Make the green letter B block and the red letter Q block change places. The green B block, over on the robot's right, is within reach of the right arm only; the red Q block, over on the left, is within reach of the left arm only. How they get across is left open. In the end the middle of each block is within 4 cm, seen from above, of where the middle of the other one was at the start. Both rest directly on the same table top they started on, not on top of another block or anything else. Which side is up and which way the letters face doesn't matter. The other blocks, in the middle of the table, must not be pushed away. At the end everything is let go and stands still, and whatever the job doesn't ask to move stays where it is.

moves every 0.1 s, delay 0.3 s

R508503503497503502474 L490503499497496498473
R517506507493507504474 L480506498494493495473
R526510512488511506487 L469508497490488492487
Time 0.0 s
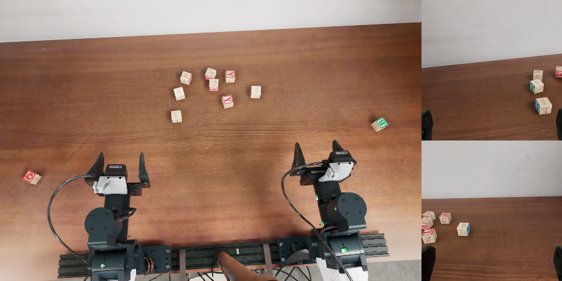C571 R564677310491507599600504508094 L442677302496507600600508504095

R531506514487512508500 L466504497489488490500
R533497515489514509500 L466498497490488489500
R533492517491514510500 L466495497491488489500
R533492518491514510500 L466496498491488488500
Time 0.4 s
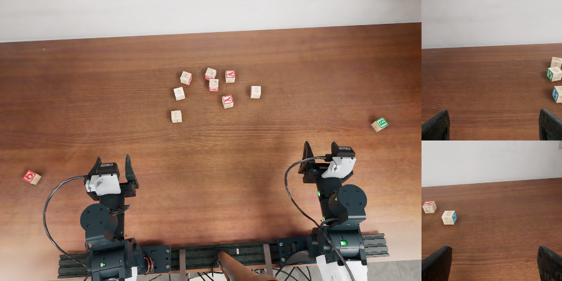C571 R572686313503523597600507495068 L432684301482521596598504518069

R536494519491515510500 L465497499491488489500
R536493520491515509500 L464497500491487489500
R538493521491516509500 L463497500491487490500
R539494521491517508500 L461496500492486490500
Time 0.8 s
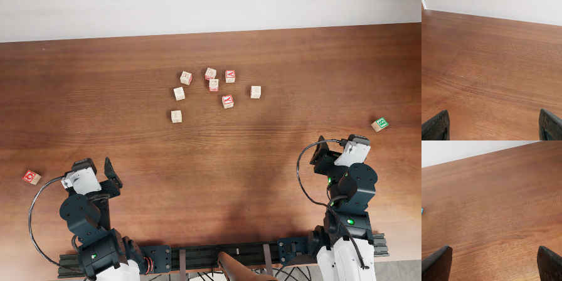C571 R583690317516541590596513476068 L418688298468539586593495537069

R541496520490518508500 L460496500491486491500
R542497519490518507500 L459497500491485491500
R544496520490519506500 L456497500490484492500
R544497520490519506500 L453497498490482493500
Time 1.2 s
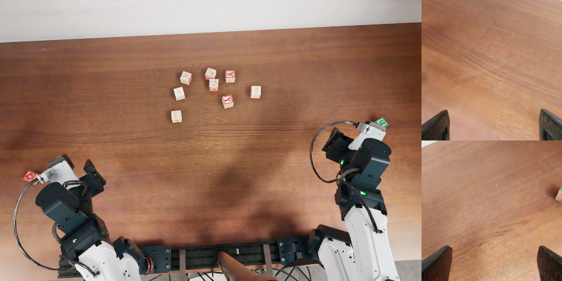C571 R593693322524558578590516459068 L406693296461556573584490553069

R545497521490520505500 L451498497489482493500
R546498520490520505500 L450498497489481494500
R546500520489520505500 L450499498489481494500
R545501519490520504500 L451501498489481494500
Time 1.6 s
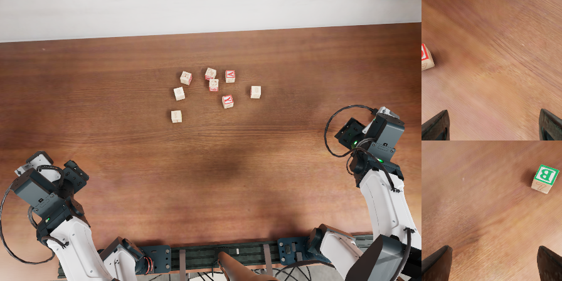C571 R605697327531574560580514442068 L394697295460572556573488567069

R542502519491518503500 L454502498490482495500
R534500515494515502500 L463500498493485498500
R529500513496513501500 L469500499494487499500
R525500511496512500500 L472500500495489499500
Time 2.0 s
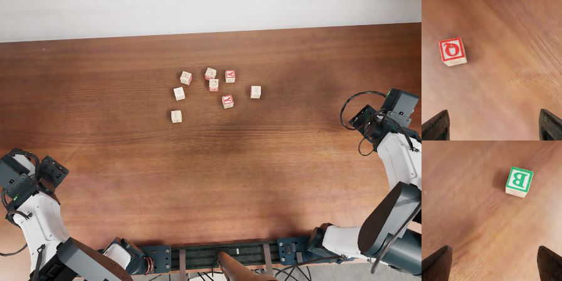C571 R616702332533586540568508427068 L381701294461584537559492580069

R523501511496511500500 L474501500495489499500
R521502510497510500500 L477500500496490499500
R520500509498509499500 L479499500497492500500
R518499508499507499500 L480497501498493501500
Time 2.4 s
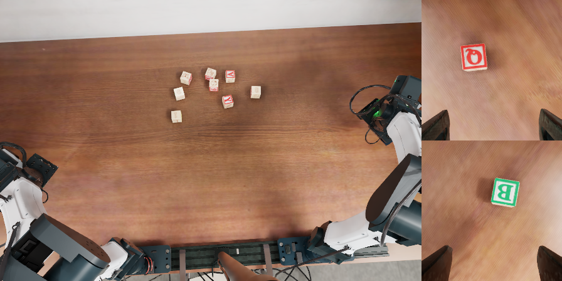C571 R621704335533590529560503420068 L375704293462588527551496586069

R517499507499507498500 L483498501498493501500
R515500507499507499500 L485499501498494500500
R514502506498507499500 L486501502498494500500
R514501506499506499500 L487500503498495501500
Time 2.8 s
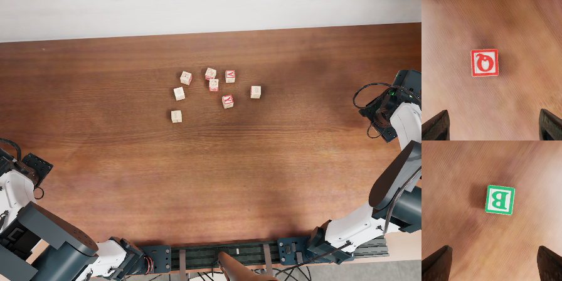C571 R624706336533591524556501417068 L372706293463590521546499589069

R513498506500505498500 L488497502499496502500
R512496505501504497500 L490494502500497502500
R511495505501503497500 L491493503501498502500
R510495505501503497500 L491493504501498502500
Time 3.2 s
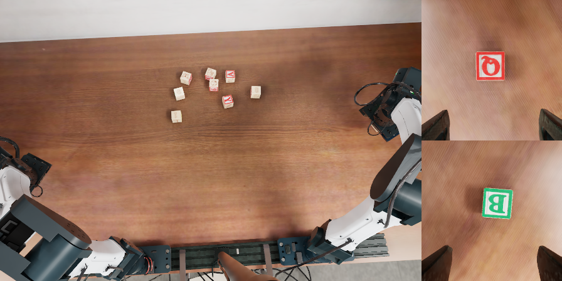C571 R625708336532593520553500415068 L371708293464592517542500591069

R510495505501503497500 L491493504
R508496504501502498500 L493495502
R506498502 L496498500
R503500501 L498500500
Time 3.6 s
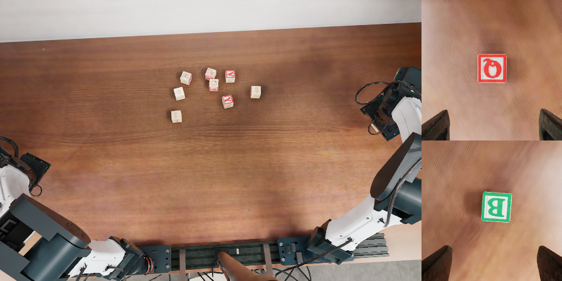C571 R626707337534592520552499414068 L370707294462591517541500591069

hold
hold
hold
hold
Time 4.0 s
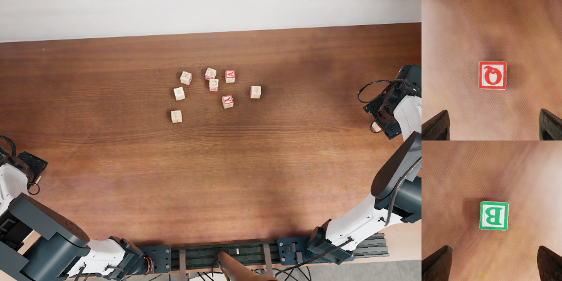C571 R627707337535592520551499414068 L369707294462591517541501591069

R501507502500501500500 L496507500
R503515503500502500500 L492515501500502500500
R508527505500503500500 L488527504
R511535505500503500500 L487536506500504499500
R509532501 L493533504499505498500
R505525498 L498526502499505498500
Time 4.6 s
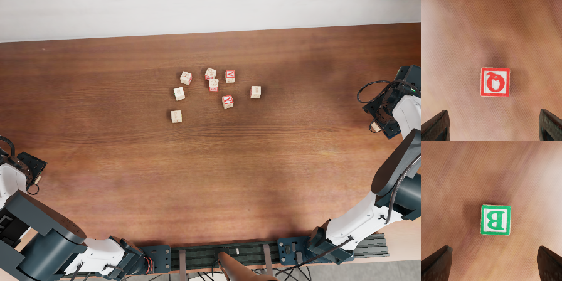C571 R628710339536591520550499413068 L366709294461590517540500592069

R503519497 L500518503500504499500
R501514497 L502514503500504499500
R499511495 L505511501500503498500
R498507495 L505507500500503498500
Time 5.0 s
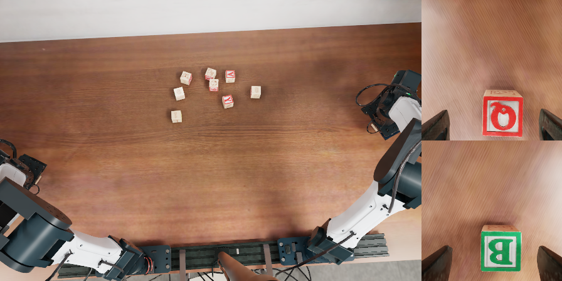C571 R632719341537591520548500412068 L361718296460590516540502591069

R498506496 L505506501500503498500
R498506496 L505506501501503498500
R498506496 L505506501501503499500
R497507495 L505505501501503499500
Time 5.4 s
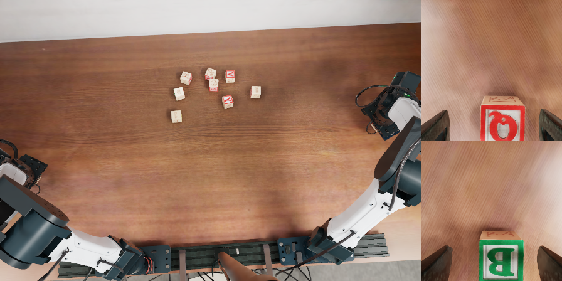C571 R632720341537591519547500412068 L361720296460590516541502591069

R497506495 L507506498499502498500
R497506496498500501460 L506505498499501498460
R498503497499500501460 L504503498499501499460
R499502498499500501460 L503503498499500499460
